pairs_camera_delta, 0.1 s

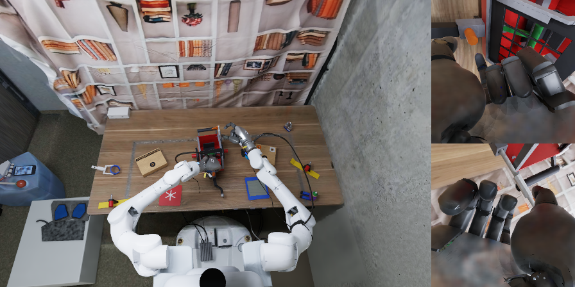R 51 -63 1440, -81 0 59, -35 81 -47, 36, tips -50 -136 240, -50 -185 240, -11 -127 173, 11 -126 167, 23 -134 140. L -12 172 1425, -15 42 90, 57 -70 42, 32, tips -72 144 220, -73 188 222, -32 148 128, -13 151 125, 2 166 111. Camera 1419, 0 -51 -86

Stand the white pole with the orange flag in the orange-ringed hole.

R: position x=-25 y=-5 z=+15 rotation rx=+0.6 ry=+1.2 rz=-2.9 grip=+1 | L: grip=+1
